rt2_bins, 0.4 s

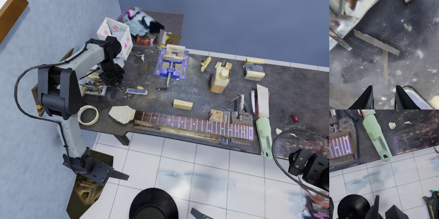R 276 -359 307, 49 -2 -87, 1 -100 2, 98. L 385 382 51, -1 -1 -100, 92 -39 0, 23. Camera 60 -26 804, 36 17 -92, 42 -91 0

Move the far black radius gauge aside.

0 128 128 128 128 128 128 0 128 131 114 128 129 130 199
